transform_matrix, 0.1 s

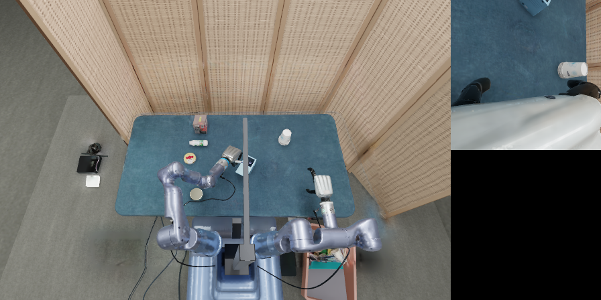R 322 -372 223, 51 41 -75, 82 2 57, 98, tips -2 76 138, -9 158 140, -21 78 98, -34 85 78, -49 82 69. L 462 -13 130, -4 -32 -95, 89 -44 11, 12, tips -13 95 114, 1 113 138, 12 80 93, 28 85 80, 45 83 72. Camera -127 32 1411, 46 2 -89, 2 -100 -1
right matrix: -0.244 0.822 0.514 0.322 0.913 0.016 0.408 -0.372 0.327 0.569 -0.755 0.223; gripper: 0.098; thumb: -0.002 0.076 0.138; index: -0.009 0.158 0.140; middle: -0.021 0.078 0.098; ring: -0.034 0.085 0.078; little: -0.049 0.082 0.069
left matrix: 0.455 0.890 -0.038 0.462 0.839 -0.442 -0.318 -0.013 -0.300 0.113 -0.947 0.130; gripper: 0.012; thumb: -0.013 0.095 0.114; index: 0.001 0.113 0.138; middle: 0.012 0.080 0.093; ring: 0.028 0.085 0.080; little: 0.045 0.083 0.072

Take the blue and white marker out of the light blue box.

right gripper: 0.097
left matrix: 0.467 0.884 -0.008 0.466 0.861 -0.457 -0.221 0.011 -0.199 0.096 -0.975 0.113; gripper: 0.000; thumb: -0.013 0.094 0.114
